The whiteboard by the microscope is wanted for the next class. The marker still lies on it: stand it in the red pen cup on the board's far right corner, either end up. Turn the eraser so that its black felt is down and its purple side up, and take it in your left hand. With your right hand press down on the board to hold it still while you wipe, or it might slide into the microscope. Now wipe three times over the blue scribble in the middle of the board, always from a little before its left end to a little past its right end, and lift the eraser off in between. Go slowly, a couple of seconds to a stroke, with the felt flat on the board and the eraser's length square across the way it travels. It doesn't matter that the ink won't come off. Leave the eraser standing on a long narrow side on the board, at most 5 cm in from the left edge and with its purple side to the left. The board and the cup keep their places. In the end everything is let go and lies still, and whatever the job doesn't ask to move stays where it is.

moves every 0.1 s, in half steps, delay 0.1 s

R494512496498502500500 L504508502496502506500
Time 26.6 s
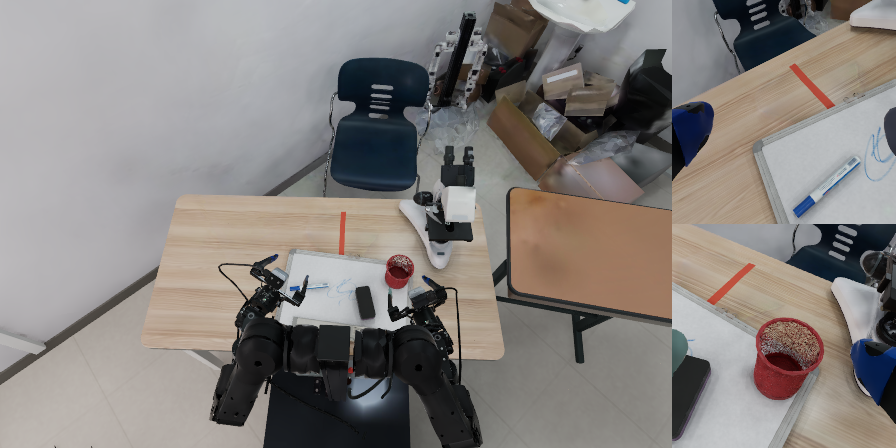C561 R552773352472528592592482534099e567741252 L470764363549522584583519447100e440751265

R486522493496504504500 L506516502492502510500
R469548483490508506494 L514532503483508525492
R457568476488510509495 L522544505478512535492
R440590467485514513491 L530552509472518543486
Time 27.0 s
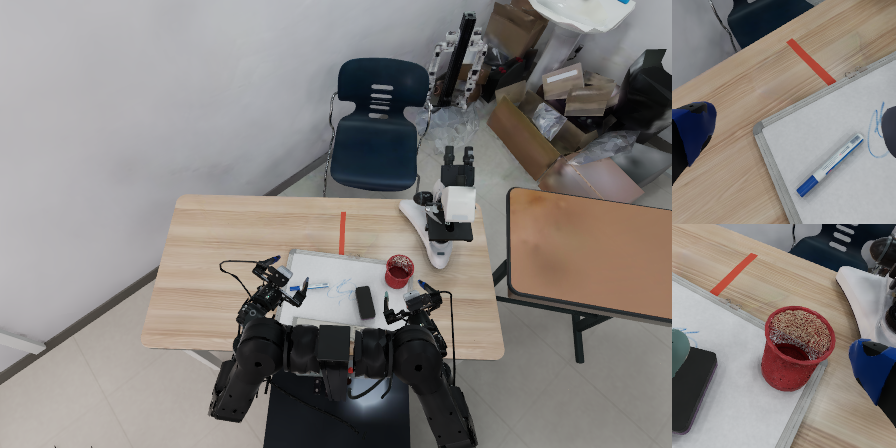C561 R547782350475532591594485531095e563743251 L472771363546541579577526441093e438753270

R434602465481516513494 L534558508468520550490e478520581
R430606463481516513491 L535558512468520552486e486522595
R432602463483514513494 L533562511468520552490
R442586469482512511493 L531560513468518550487
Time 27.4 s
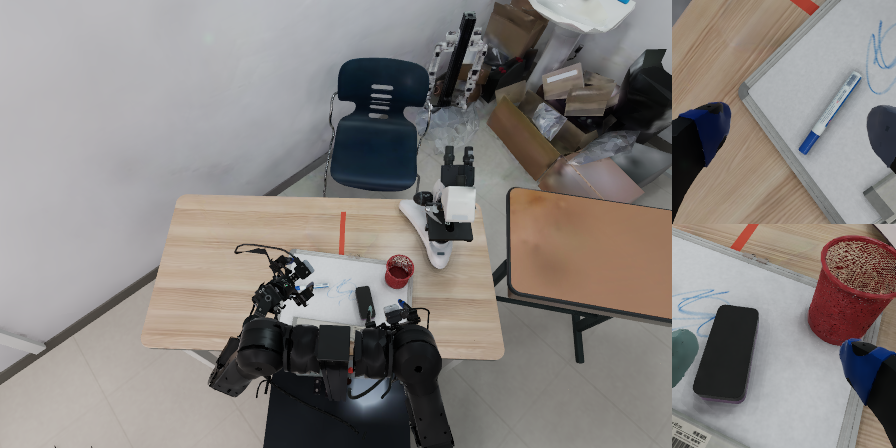C561 R535802342482541589597495523084e553748251 L477784365533574558555534424075e437757287

R455568476486510509495 L533560513468518548491
R471540487492508506500 L537560512468520548487e543508604
R482526491494506504500e502508510 L535564510466520550490e549498606
R492510498e514504509 L535564510464518552486
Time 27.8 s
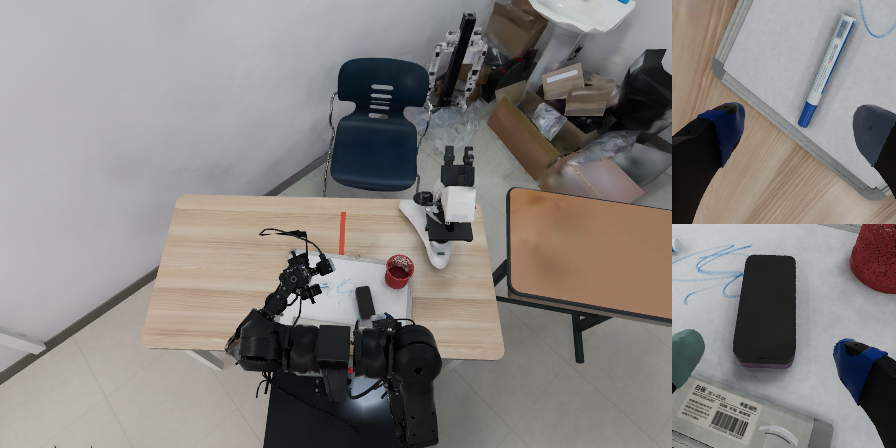C561 R529812339485547587599500517079e548750253 L482797367508593535533531411059e446759306

R494504500 L536566508464518552490
L532558507468518546487
L522550505472514541492e567468571
L512532505483508529500e543468556
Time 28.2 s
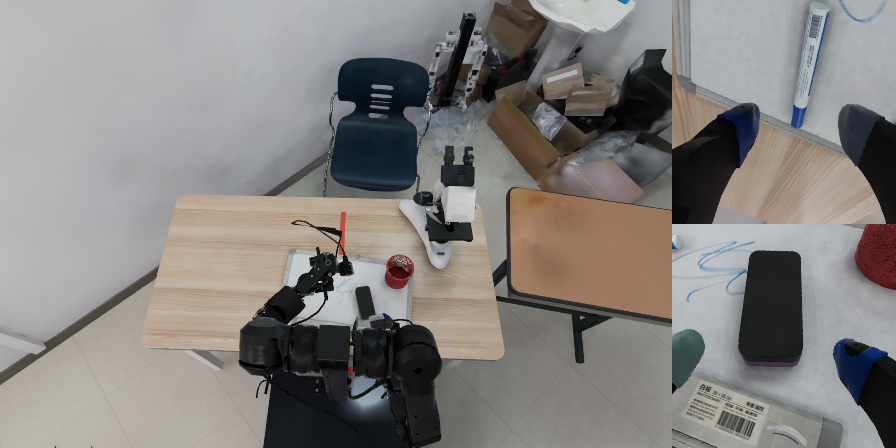C561 R528813339484547587598500518079e549751254 L488809368480597512514515402043e459757320

L504518508493504518500
Re514500503 L504510502496502506500
Re514500503 L508504498
L506500498
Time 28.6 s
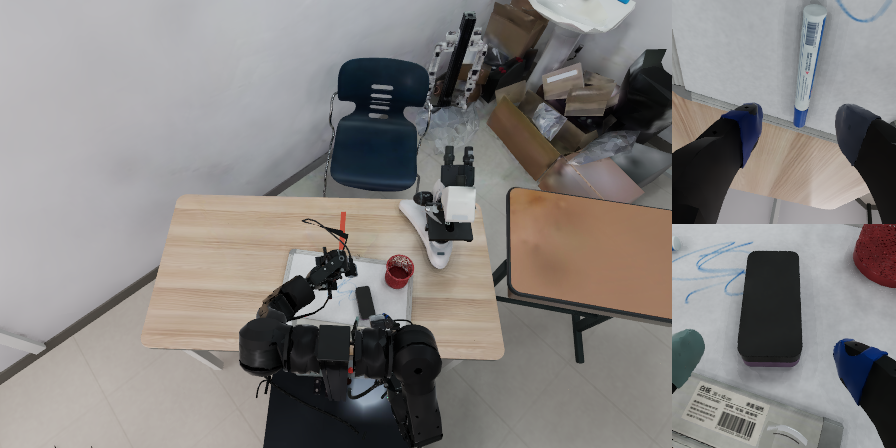C561 R528812339484547587598500517079e550751254 L488811369472596509512513402043e464753326

L506500498
L506502498
L506502498
L506500498
L504500498
hold
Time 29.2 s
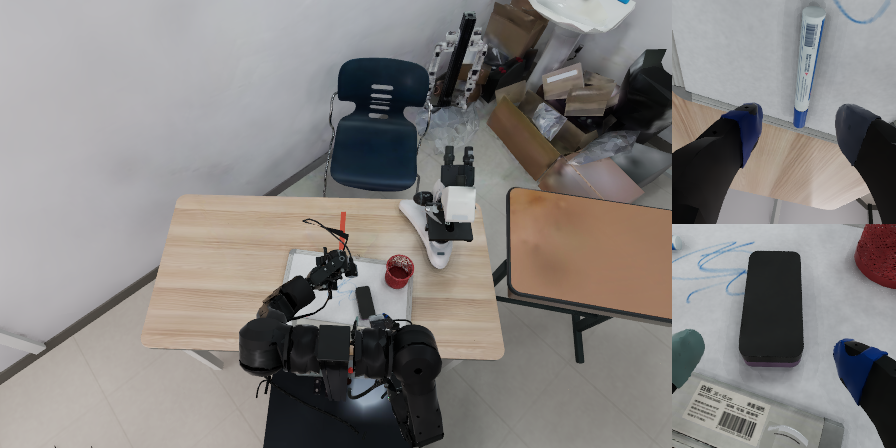C561 R528813339485547587598500517079e550751254 L488811369473596510512513402043e464753326

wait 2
L502518500500500500495
L502534500500500500495
L496552500498500502490
L494562500498500504492e521488513
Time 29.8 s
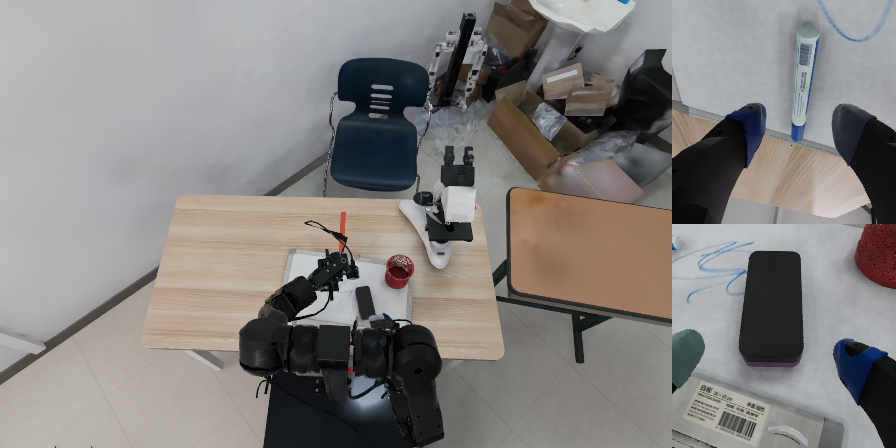C561 R528813339485547587598500517079e551751254 L490817369474596509510512401035e466753326

L492552500500498504494e521486515
L488536507
L492522506
L494514504
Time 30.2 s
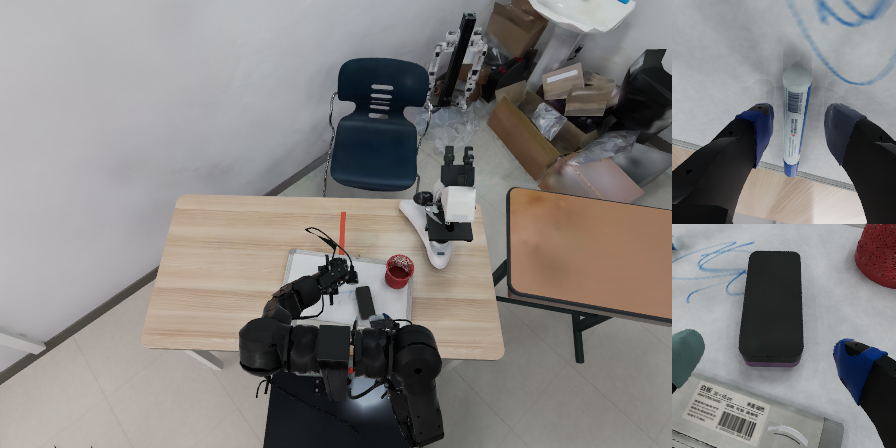C561 R528813339485547587598500517079e551751254 L489826368473596509511512401030e470751328

L496506504500500500470
L494504502500500500470
L494502502500498502484
L494502502502498502486
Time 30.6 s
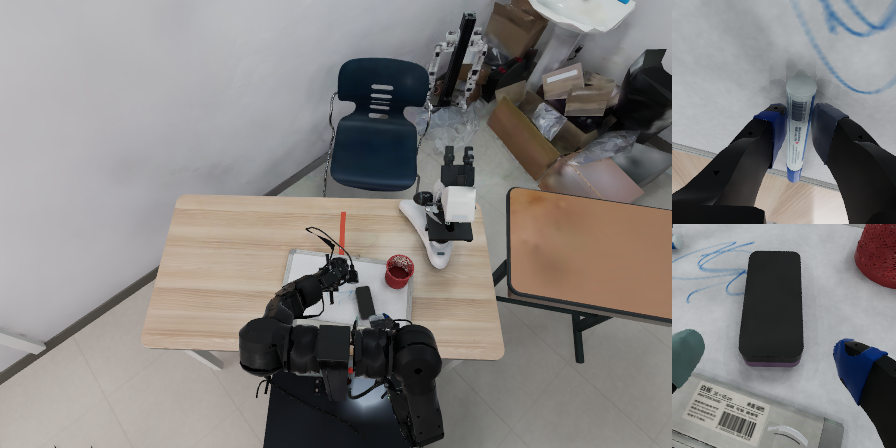C561 R528813339485547587598500517079e551751254 L490826369473596509511512401014e471751328

L494502500500500502486
L494502500500500500486
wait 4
L500490498
L502480500
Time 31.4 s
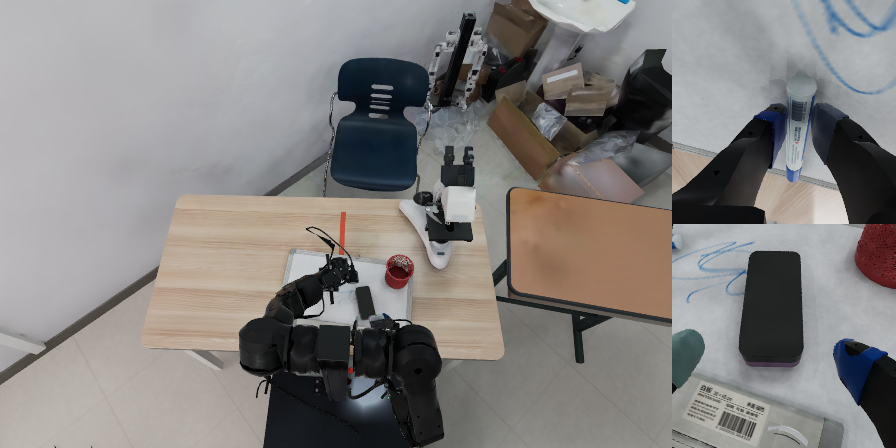C561 R528813339485547587598500517079e551751254 L490826369473596510510513401014e470751328

L512458503504498492490
L522440505505498484490
L538424508509496470490
L555414511512494457490
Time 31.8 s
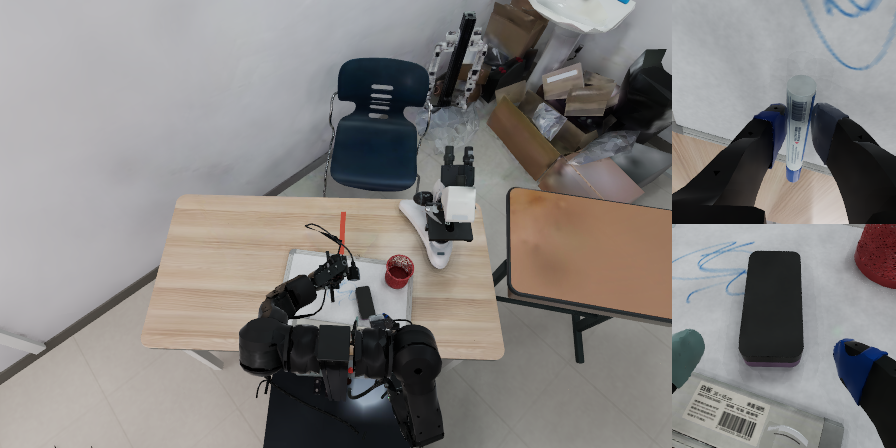C561 R528813339485547587598500517079e551751254 L493816369484598511513514402014e463752327

L569404513517492445490e442490505
L577400512519490437490e448490502
L575400517519492441490
L575402515517492441490
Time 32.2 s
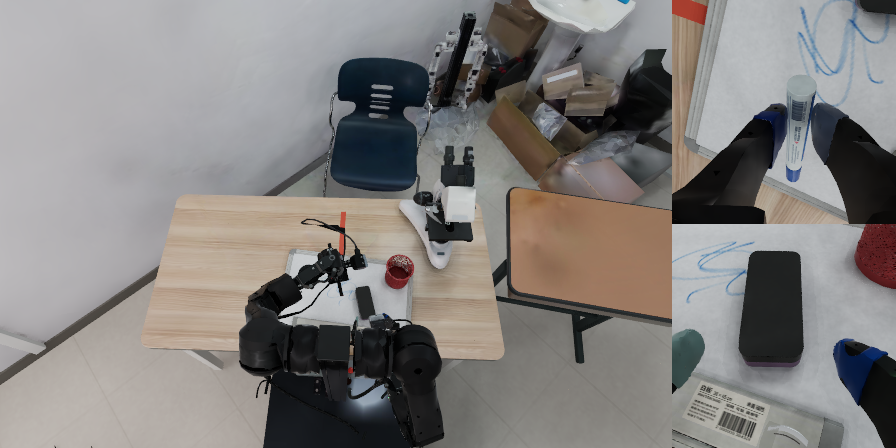C561 R528813339485547587598500517079e551751254 L508797372523595523526517405014e454752326

L575414511515492441490
L575422511515490443490
L587432510515490439490
L599442511515490437490
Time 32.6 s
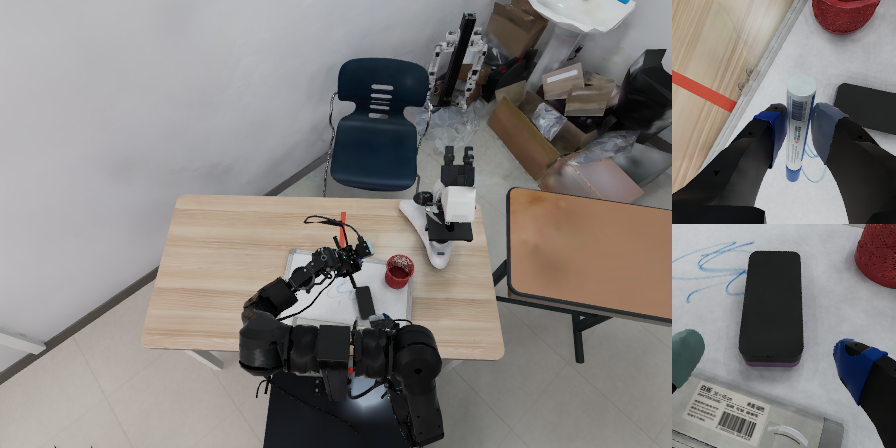C561 R528813339485547587598500517079e551751254 L524781374558573536539514409014e453754323

L605456509513492439490
L601470511513492443490
L583484510510490453490
L572488507506492462490
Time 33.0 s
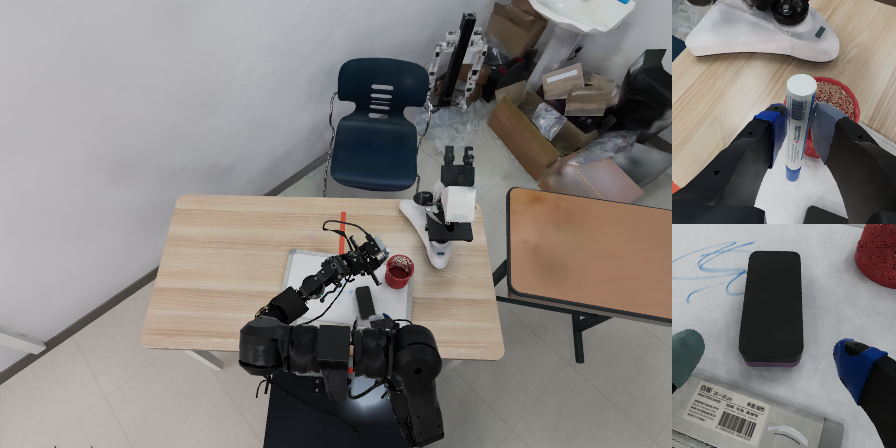C561 R528813339485547587598500517079e551751254 L544772377580538546548505413014e461758318

L552494504503496474490
L534498504501498484490
L514500505502498494490e505494512
L506500502e497494512
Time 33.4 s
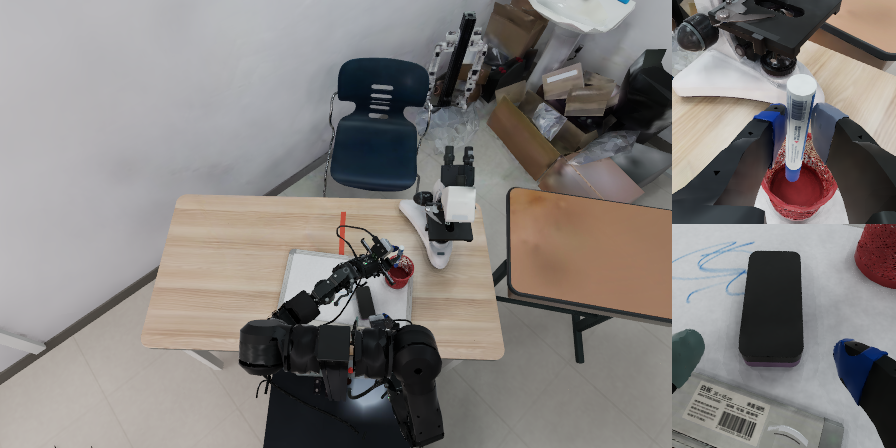C561 R528813339485547587598500517079e551751254 L552772377583526549551499414014e466759317

L502498502
L498498506
L498498506
L498498504
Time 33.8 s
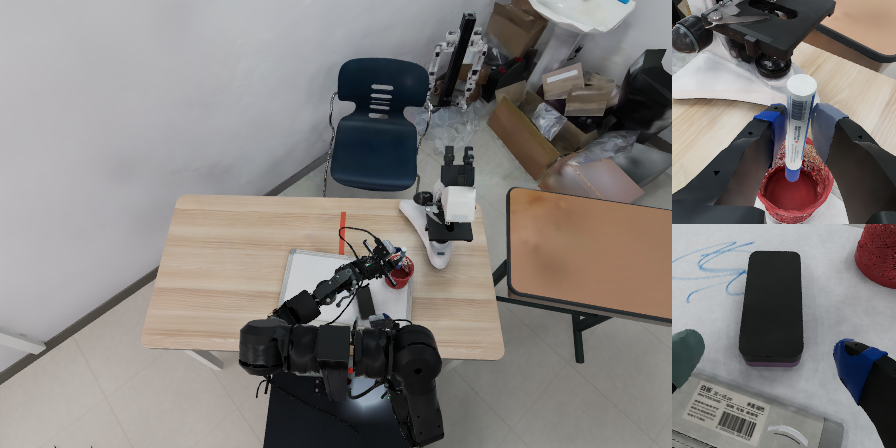C561 R528813339485547587598500517079e551751254 L553771377584525548550500413014e466758318

hold
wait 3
L500514500
L500528500
L500560498
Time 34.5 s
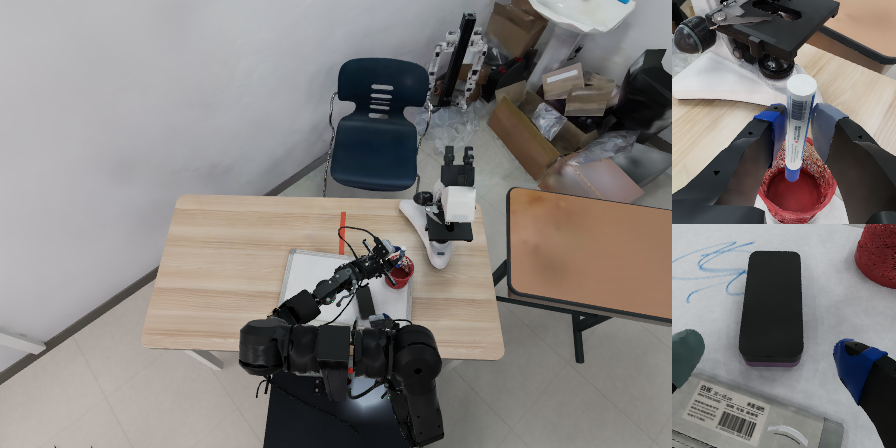C561 R528813339485547587598500517079e551751254 L552773378583525549551500414014e467758318

L502582496
L502592494
L506588492e526492509
L504570492e527490513
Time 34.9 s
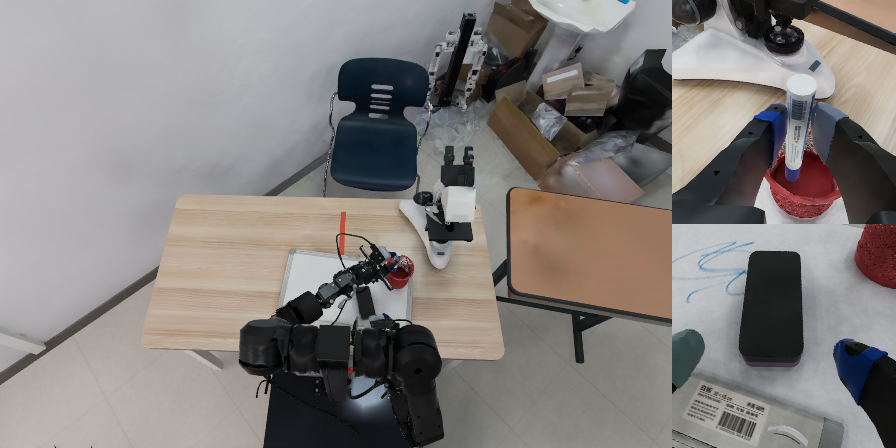C561 R528813339485547587598500517079e551751254 L551790378583525550551500414014e470758318

L502554496
L506530498
L508518496
L506504496
